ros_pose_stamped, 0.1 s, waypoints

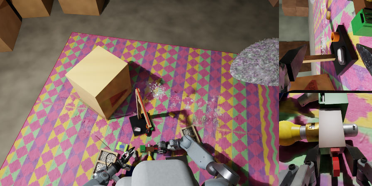R 325 -37 23, -1 77 -63, 100 1 -1, 36. L 305 108 135, 67 -69 -26, -25 12 -96, 75. Camera 42 43 1476, 48 0 -88, -3 -100 -2
right_pose: {position: {x: 0.3248, y: -0.0374, z: 0.0234}, orientation: {x: -0.637, y: -0.641, z: -0.299, w: 0.305}}
right_gripper: {position: 0.0361}
left_pose: {position: {x: 0.3051, y: 0.1083, z: 0.1351}, orientation: {x: -0.331, y: 0.721, z: -0.574, w: 0.203}}
left_gripper: {position: 0.0754}

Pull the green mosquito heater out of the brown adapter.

right_pose: {position: {x: 0.3276, y: -0.0361, z: 0.0603}, orientation: {x: -0.631, y: -0.641, z: -0.310, w: 0.308}}
right_gripper: {position: 0.0000}
left_pose: {position: {x: 0.3069, y: 0.0786, z: 0.1363}, orientation: {x: -0.329, y: 0.720, z: -0.577, w: 0.202}}
left_gripper: {position: 0.0757}
